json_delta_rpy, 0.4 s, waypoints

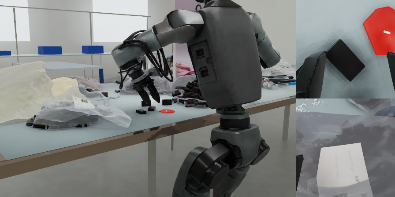R 243 -272 184, 73 33 -60, 40 -92 -2, 82. L 228 65 34, -26 -44 -86, -96 4 28, 52. Camera -640 752 242, 78 -60 -18, -61 -79 0

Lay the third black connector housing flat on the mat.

{"right": {"position": {"x": 0.0, "y": 0.0, "z": 0.2}}, "left": {"position": {"x": 1.5, "y": 1.4, "z": -6.6}, "rotation": {"roll": 11.3, "pitch": -10.6, "yaw": -24.8}, "grip": 0.64}}
